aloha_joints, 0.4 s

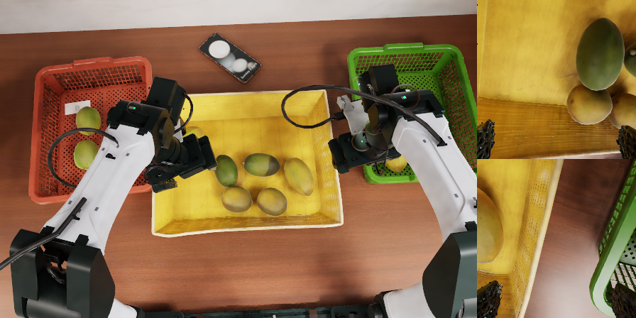R joints 5 95 76 -66 -3 -9, 314 -215 133, 7 6 -100, 25 -97 -4, 77. L joints -16 99 78 -67 15 -34, 295 116 135, -3 -26 -96, 30 -92 24, 82. Camera 41 24 898, 35 0 -94, -4 -100 -1
[-0.284, 1.721, 1.360, -1.164, 0.257, -0.599, 0.91, 0.081, 1.666, 1.318, -1.155, -0.044, -0.155, 0.86]

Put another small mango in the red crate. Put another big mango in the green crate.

[-0.413, 1.702, 1.352, -1.149, 0.224, -0.881, 0.90, 0.223, 1.741, 1.413, -1.199, -0.080, -0.050, 0.85]
